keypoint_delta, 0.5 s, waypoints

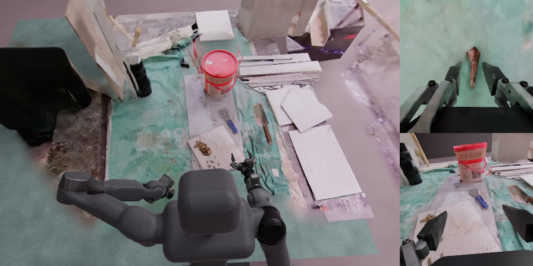R 204 1245 533, -19 28 94, 98 0 20, 88. L -200 1427 349, 13 97 21, 85 0 -53, 33. Camera 1442, -1 88 47, 100 2 0

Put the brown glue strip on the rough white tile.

L501500500470501517526501482
